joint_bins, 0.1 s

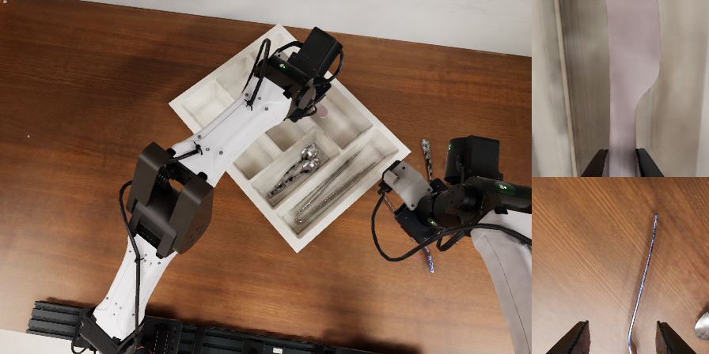R joints -3 91 62 -55 -5 -54, 298 -247 99, 10 8 -99, 77 -63 3, 34. L joints -30 142 127 -45 -4 -78, 531 -30 78, 44 -18 -88, 66 -60 45, 15. Camera 152 6 747, 26 4 -96, 15 -99 0

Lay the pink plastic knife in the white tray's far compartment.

124 127 126 129 127 130 95 128 133 132 129 128 128 0
